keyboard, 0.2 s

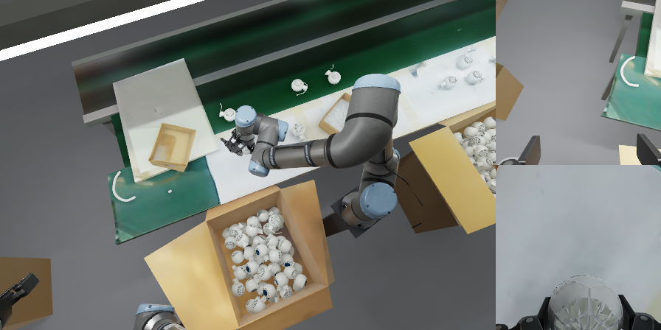R -7 1276 500, 1 100 0, -78 1 62, 63. L -589 834 -52, -28 87 40, 81 -1 59, 87. Camera 1379, 0 95 31, 100 0 0

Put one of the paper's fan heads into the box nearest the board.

R> d3 s70 q10 x40
